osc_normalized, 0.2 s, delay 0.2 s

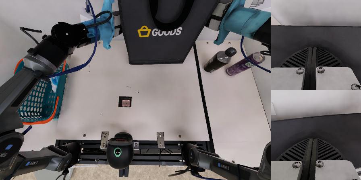R 512 -262 294, 82 42 -40, -34 -21 -92, 0. L 510 18 256, 71 -57 -40, 30 -26 92, 0. Camera 140 -26 583, 28 1 -96, 1 -100 -1

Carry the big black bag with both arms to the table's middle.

[-0.035, 0.079, 0.000, -0.012, -0.002, -0.028, 1.00, -0.058, 0.125, -0.002, -0.002, 0.005, -0.009, 1.00]
